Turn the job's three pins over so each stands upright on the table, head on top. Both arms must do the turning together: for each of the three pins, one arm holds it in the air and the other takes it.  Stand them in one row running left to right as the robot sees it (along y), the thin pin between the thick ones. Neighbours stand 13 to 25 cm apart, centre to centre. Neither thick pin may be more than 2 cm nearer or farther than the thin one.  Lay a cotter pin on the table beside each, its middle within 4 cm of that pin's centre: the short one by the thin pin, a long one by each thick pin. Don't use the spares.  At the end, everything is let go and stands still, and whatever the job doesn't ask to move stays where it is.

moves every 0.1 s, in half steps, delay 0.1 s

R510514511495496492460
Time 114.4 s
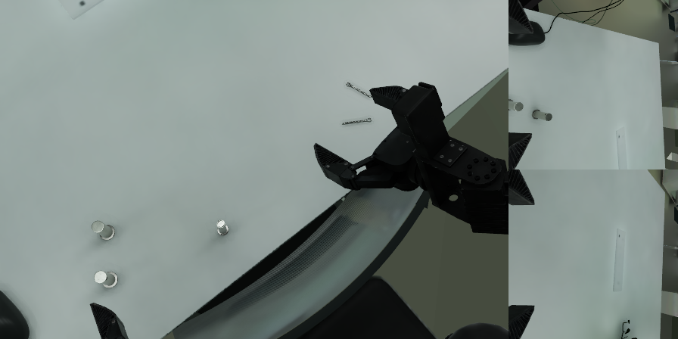C576 R527696316442560556570501571108e625679240 L434694246457558569586503551108e491682138

R518530520488492485460
R529536541491494485460
R531540549494496487460e543464571
R528540534493496489464e556454562
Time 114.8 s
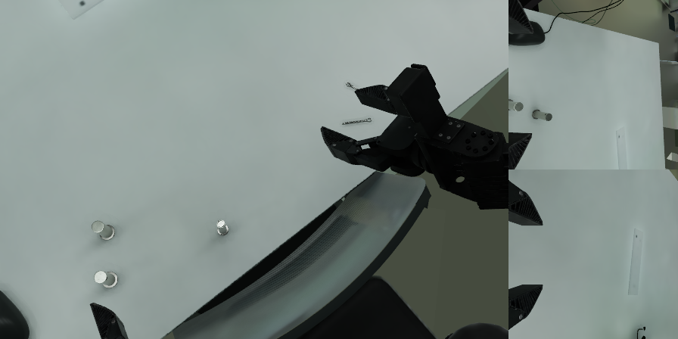C576 R530702320445568548567501575067e624679247 L434694246457558569586503551108e491682138

R534550533492494486474
R533554534489494487487
R533550534491494488495
R530548535493494489500e530456551
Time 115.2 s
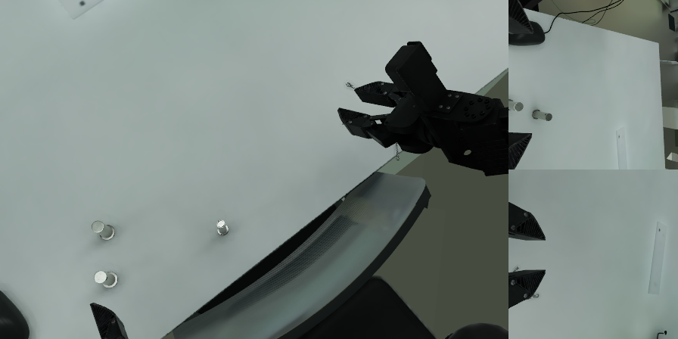C576 R537712326449576542563500577037e632671258 L434694246457558569586503551108e491682138

R532554536491494488500e528452554
R535556531489494487500
R531552533491494488500
R530550535491494488500
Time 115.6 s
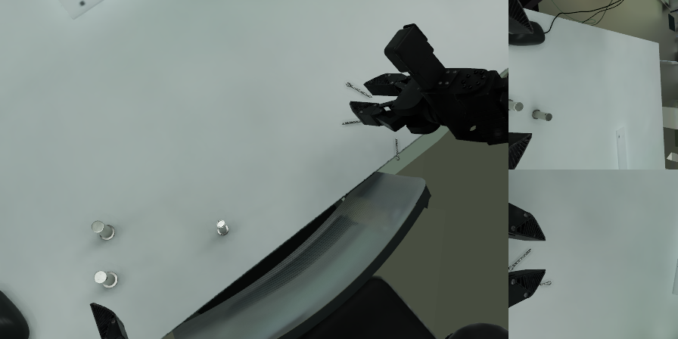C576 R544724334455583533559500580036e636663268 L434694246457558569586503551108e491682138

R527546533493496489500
R515526521497498493500
R511524513496498495500
R511526513496496495500
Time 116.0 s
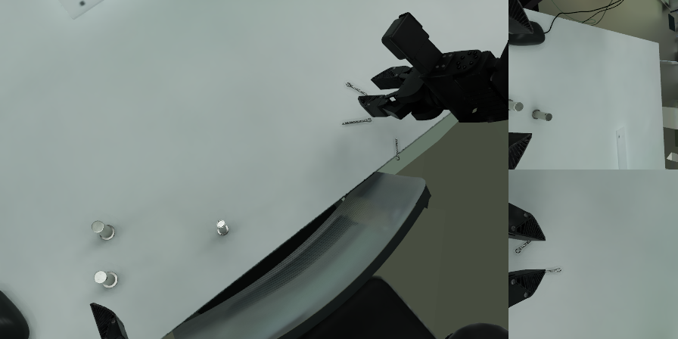C576 R548730338459586529558500582036e636660274 L434694246457558569586503551108e491682138

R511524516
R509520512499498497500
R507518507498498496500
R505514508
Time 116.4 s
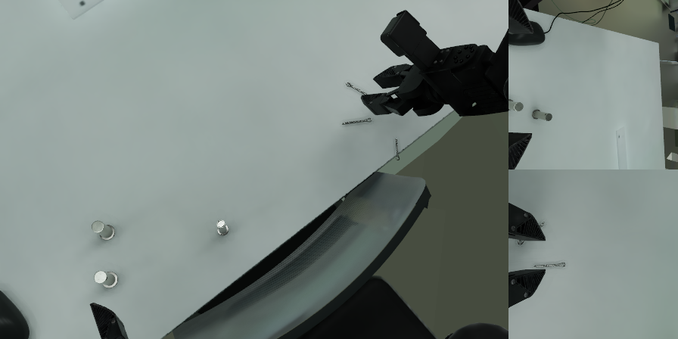C576 R550736341461588526556500583036e635658276 L434694246457558569586503551108e491682138

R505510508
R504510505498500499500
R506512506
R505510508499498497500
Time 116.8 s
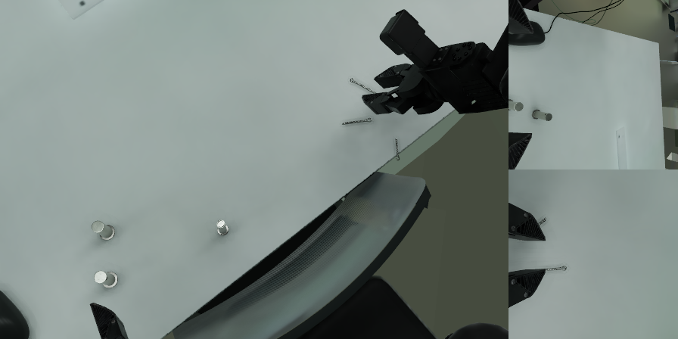C576 R551738342461588526556500583036e635658277 L434694246457558569586503551108e491682138

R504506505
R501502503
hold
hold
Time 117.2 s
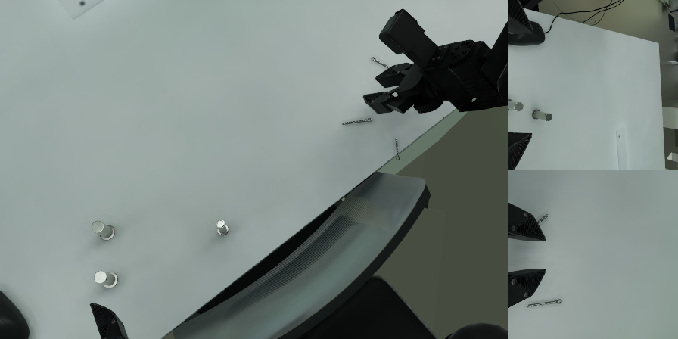C576 R551739342462589525555500583036e634657278 L434694246457558569586503551108e491682138

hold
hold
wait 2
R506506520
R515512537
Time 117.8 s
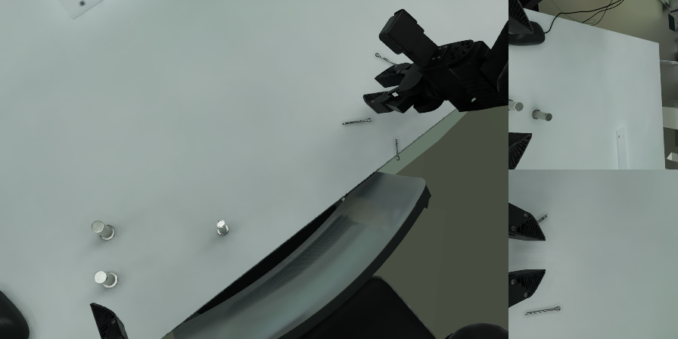C576 R551739343462589525555500584036e634657279 L434694246457558569586503551108e491682138

R520516548500498500500
R520518548
R519520545499498497485
R517520541501498498485
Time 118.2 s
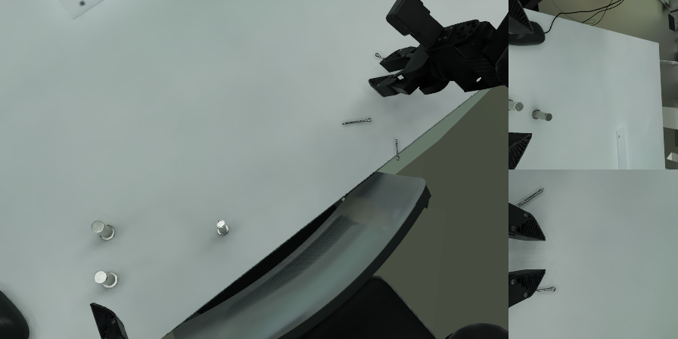C576 R555742352461589524554500584034e633655282 L434694246457558569586503551108e491682138

R512518538500500500489
R513520532
R508520529500498500500
R505522522
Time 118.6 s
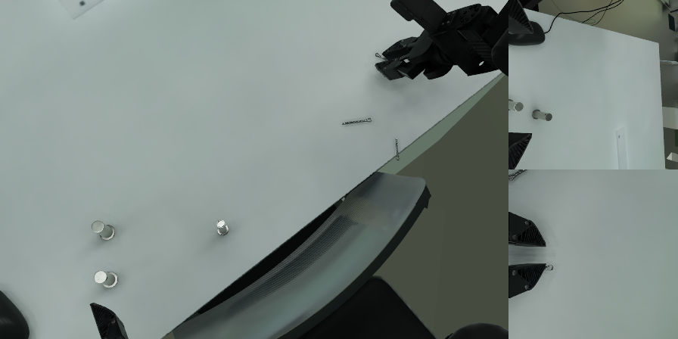C576 R558746359462589524553500585022e630655285 L434694246457558569586503551108e491682138

R503520511
R500516504
R498510499500500500478
R498506499500500500478
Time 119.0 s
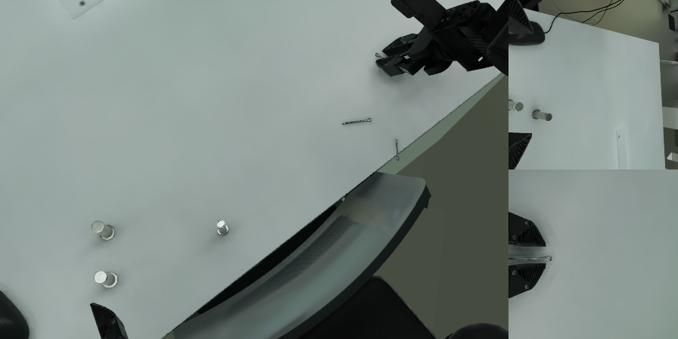C576 R559749362461589524552500585014e628656286 L434694246457558569586503551108e491682138

R500506496500500500486
R500506496
R500492493
R499478494
